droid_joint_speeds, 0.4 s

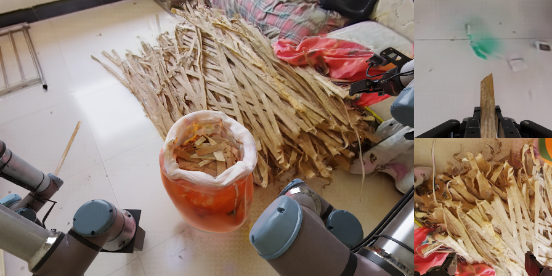R joints 46 -127 110 -95 -69 -42, 379 -442 745, 51 1 -86, -4 100 -1, 88. L joints 155 -35 124 -149 -71 30, -63 768 69, -48 -29 -83, -51 86 0, 20. Camera -150 50 1265, 53 0 -85, 5 -100 2

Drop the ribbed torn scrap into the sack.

[0.00, 0.00, 0.00, 0.00, 0.00, 0.00, 0.00, -0.33, -0.38, 0.18, 0.21, -0.15, -0.20, 1.00]
